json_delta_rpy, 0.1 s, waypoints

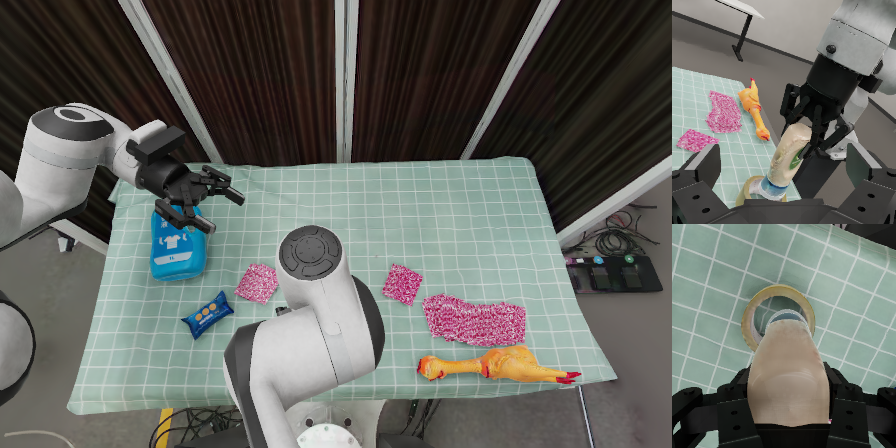R 336 26 199, 0 6 -100, -43 90 5, 38. L 476 194 313, -41 -88 -23, -86 28 42, 85. Camera 198 -37 890, 42 5 -90, 8 -100 -2

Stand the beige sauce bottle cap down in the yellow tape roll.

{"right": {"position": {"x": -4.0, "y": -5.0, "z": -15.9}, "rotation": {"roll": -3.3, "pitch": 0.1, "yaw": 0.3}, "grip": 0.00}, "left": {"rotation": {"roll": -0.2, "pitch": -0.2, "yaw": 0.2}}}
